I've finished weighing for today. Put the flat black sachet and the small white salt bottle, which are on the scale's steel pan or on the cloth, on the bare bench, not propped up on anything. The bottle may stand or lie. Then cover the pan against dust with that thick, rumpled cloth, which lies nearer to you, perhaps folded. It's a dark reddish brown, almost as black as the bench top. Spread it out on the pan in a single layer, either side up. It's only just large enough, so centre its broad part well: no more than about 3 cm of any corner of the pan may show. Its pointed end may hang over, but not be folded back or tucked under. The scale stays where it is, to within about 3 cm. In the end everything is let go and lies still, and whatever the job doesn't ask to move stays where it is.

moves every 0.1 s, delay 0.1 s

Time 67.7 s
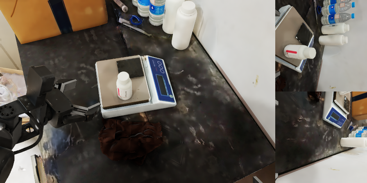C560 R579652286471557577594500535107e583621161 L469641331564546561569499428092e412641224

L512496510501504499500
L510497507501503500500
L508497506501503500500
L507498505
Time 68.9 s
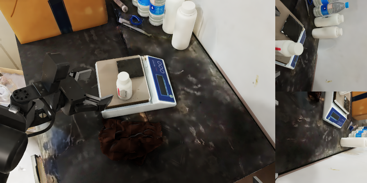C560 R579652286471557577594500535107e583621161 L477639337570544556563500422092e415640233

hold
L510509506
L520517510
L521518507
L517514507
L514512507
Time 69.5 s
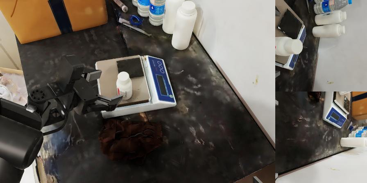C560 R579652286471557577594500535107e583621161 L484644340570544556563500422092e419641234

L513510506
L510508505
L507505504
L505504504
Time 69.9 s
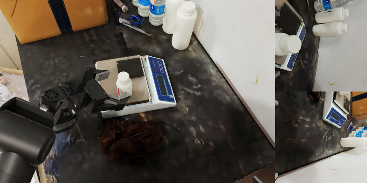C560 R579652286471557577594500535107e583621161 L489648342570544556563500422092e422642236

L504504504
L504504503
L504504503
L504503504
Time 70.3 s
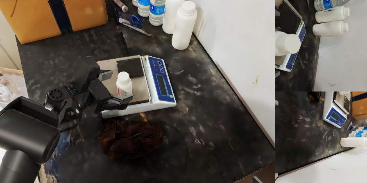C560 R579652286471557577594500535107e583621161 L490650343570544556563500422092e423642237

L504503504e498497505
L502502503e496497504
hold
hold
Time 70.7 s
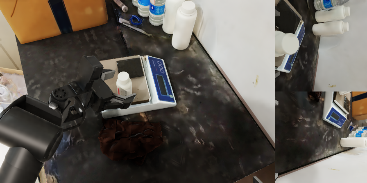C560 R579652286471557577594500535107e583621161 L492651344570544556563500422092e423641238

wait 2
L500500500500501500492
L500500500500501500492
L500500500500500500484
L501500500500500500484
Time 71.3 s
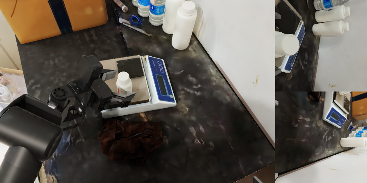C560 R579652286471557577594500535107e583621161 L492651345570544556562500422083e423641238

L501500499500500500484
L500500499500500500484
L500500500500500500484
L500500500500500500484
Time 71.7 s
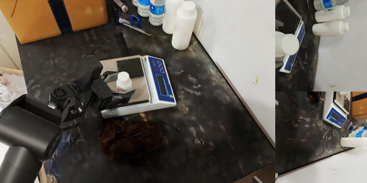C560 R579652286471557577594500535107e583621161 L492651345570544556563500422060e423641238

L500500500500500500484
L500500500500500500484
L500500500500500500486
L500500500500500500491
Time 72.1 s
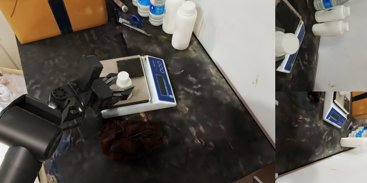C560 R579652286471557577594500535107e583621161 L492651345570544556563500422041e423641238

L500500500500500500492
L500500500500500500492
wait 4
L494484501
L489468503
L476471508
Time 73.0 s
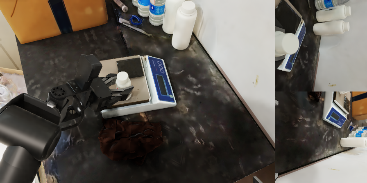C560 R579652286471557577594500535107e583621161 L490648344570545555562499422041e422640238

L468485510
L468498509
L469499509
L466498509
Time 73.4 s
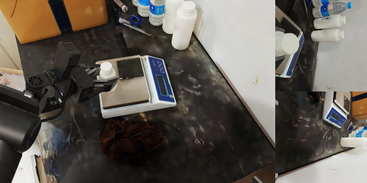C560 R579652286471557577594500535107e583621161 L479643347571544556562499422041e416637240

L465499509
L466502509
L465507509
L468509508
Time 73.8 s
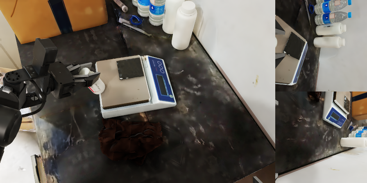C560 R579652286471557577594500535107e583621161 L466644350571544556562500421034e411634239

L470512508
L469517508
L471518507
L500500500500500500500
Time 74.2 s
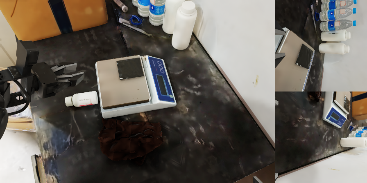C560 R579652286471557577594500535107e583621161 L455649353571544556562500422033e408633239

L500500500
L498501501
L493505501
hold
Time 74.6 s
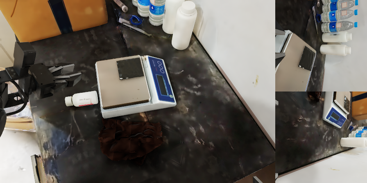C560 R579652286471557577594500535107e583621161 L454650354571543556562500421033e408632239

hold
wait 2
L500505497498505504540
L500509493497511507540
L499510494497513508533
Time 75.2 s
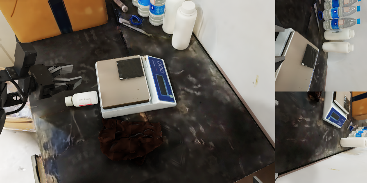C560 R579652286471557577594500535107e583621161 L454651352573547551557500418055e407631240

L498511494496513508514
L499511494496513509505
L499510494497513509500
L499509495497512507500
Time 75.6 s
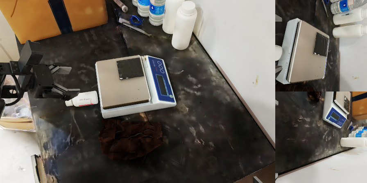C560 R579652286471557577594500535107e583621161 L454656349575558533539501408078e405626245

L498508496497509506500
L499506497498507505500
L500503498499505503500
L500504499499504503500
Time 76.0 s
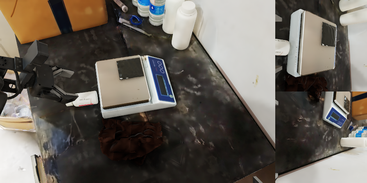C560 R579652286471557577594500535107e583621161 L453659347573565521527501404078e405622250

L500505498499505504500
L501505497499506504500
L500505497498507504500
L500503499499505502500
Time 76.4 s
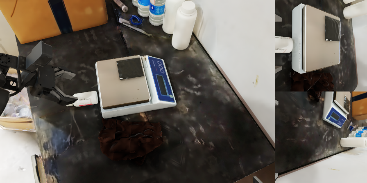C560 R579652286471557577594500535107e583621161 L453661345571569514519500402078e405621252

hold
hold
hold
hold
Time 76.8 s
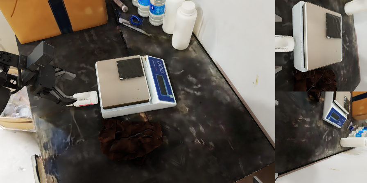C560 R579652286471557577594500535107e583621161 L453661345571569512516500401078e406620253

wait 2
L503515501
L505526501
L505526500
L504522499
L503519500
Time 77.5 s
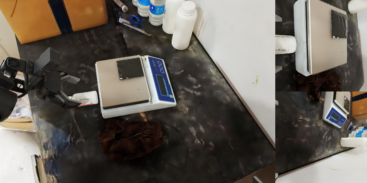C560 R579652286471557577594500535107e583621161 L455669346571569512516501401078e409621254

L503518500
L502515500
L502510499
L501508499
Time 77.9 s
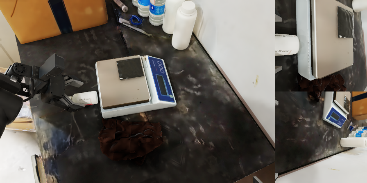C560 R579652286471557577594500535107e583621161 L456675346571569512516500401078e412623255

L501508499
L501509499
L502508500
L502508500
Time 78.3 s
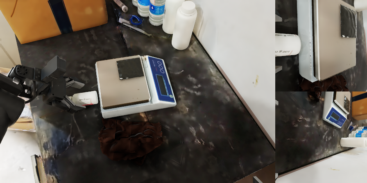C560 R579652286471557577594500535107e583621161 L456677346571569512516500401078e413623256

L501507500
L500505500
L500502500
hold
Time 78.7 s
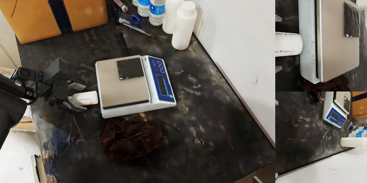C560 R579652286471557577594500535107e583621161 L457679346571569511516500401078e414623256

hold
L500500500500499501492
L500500500500499501492
L500501499500500500484
L499502499499500500484
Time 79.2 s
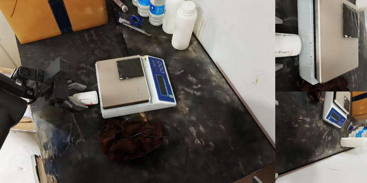C560 R579652286471557577594500535107e583621161 L457679347571570512516501401069e414623256

L500501499499500500484
L501500500500500500484
L501499500500500500484
L500499500500500500484
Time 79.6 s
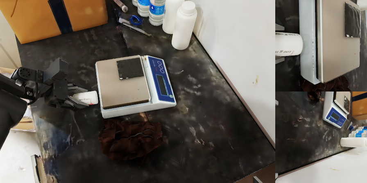C560 R579652286471557577594500535107e583621161 L457680346571570512517500401047e414623256

L500500500500500500489
L500500500500500500490
L500500500500500500492
L500500500500500500492
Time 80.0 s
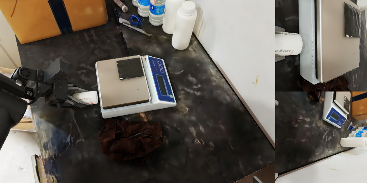C560 R579652286471557577594500535107e583621161 L457679346571570512517500401043e414623256

hold
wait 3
L496485504500498500490
L492470508500496500490
L484475516501490499490
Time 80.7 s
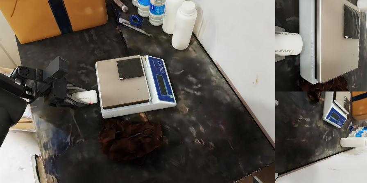C560 R579652286471557577594500535107e583621161 L456677347570570512519499402043e413623255

L479489521502484500490
L475500522501482500490
L478502520500484499490
L484501513499489499490
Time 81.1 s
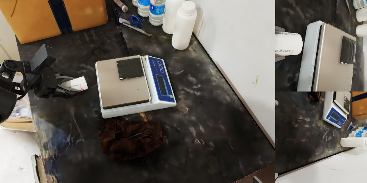C560 R579652286471557577594500535107e583621161 L447673355565570529540501408043e410622254

L488502511500490499490
L488503512500489500490
L489504509500490500490
L493502507500494499490
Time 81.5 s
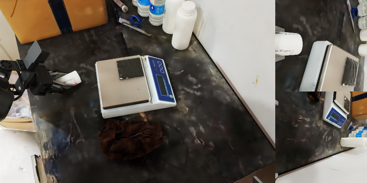C560 R579652286471557577594500535107e583621161 L441674360560570538554500416043e411622255

L497504503
L498506503
L498505503
L499504503
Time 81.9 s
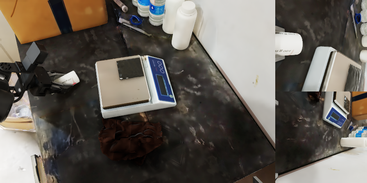C560 R579652286471557577594500535107e583621161 L440677361559570540557499417043e412623255

L499504502
L499504503
L498505503
L499502502
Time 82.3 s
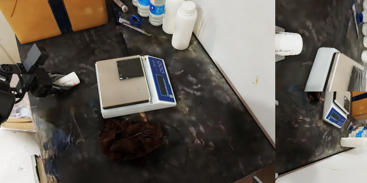C560 R579652286471557577594500535107e583621161 L439679362560570540556499417043e413623256

hold
hold
hold
hold
L499500501500500501540
